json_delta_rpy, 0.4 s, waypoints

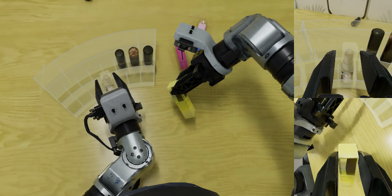R 288 -79 100, -19 73 -66, 63 -42 -65, 21. L 337 54 72, 96 20 -18, 20 -98 1, 32. Camera 119 14 708, 25 -5 -97, -19 -98 0

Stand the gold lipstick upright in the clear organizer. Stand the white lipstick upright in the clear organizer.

{"right": {"position": {"x": 1.6, "y": 18.8, "z": 1.8}, "rotation": {"roll": 2.4, "pitch": -5.3, "yaw": -1.5}, "grip": 0.00}, "left": {"position": {"x": -16.1, "y": 2.4, "z": 11.6}, "rotation": {"roll": -0.1, "pitch": 0.1, "yaw": -0.1}}}
